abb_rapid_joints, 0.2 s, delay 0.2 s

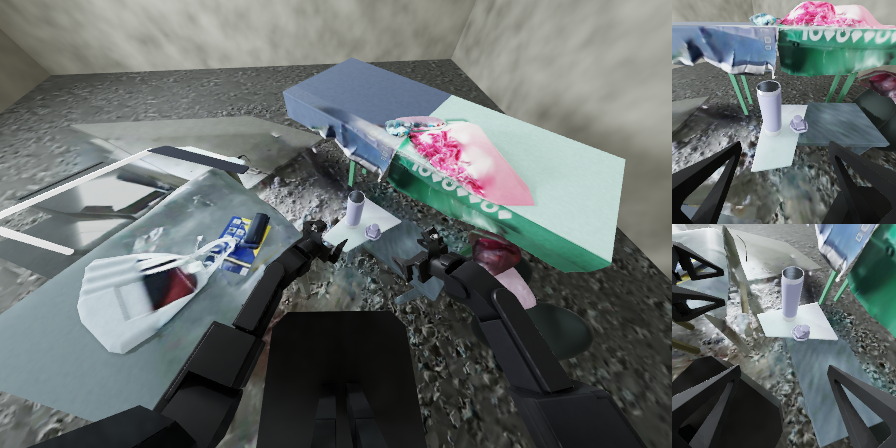R joints 18 22 3 -108 -19 23 37, 422 -194 274, 65 41 -64, 53 -85 0, 99. L joints -2 -8 -19 84 2 -23 -8, 502 26 239, 71 -62 -34, -66 -75 0, 99. Torso joints 100. Base. Camera 218 26 790, 50 -2 -87, -1 -100 1
T_ROB_R: MoveAbsJ [18.3,22.0,2.8,-108.0,-18.8,22.9,37.1], vmax, fine, tool0;
T_ROB_R: g_MoveTo 99.0;
T_ROB_L: MoveAbsJ [-2.3,-7.7,-18.9,84.0,2.2,-22.9,-8.2], vmax, fine, tool0;
T_ROB_L: g_MoveTo 99.2;
Set_torso [100.0];
Set_base [0.0,0.0,0.0];

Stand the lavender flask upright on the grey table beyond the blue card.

Set_base [20.6,-0.5,-0.2];
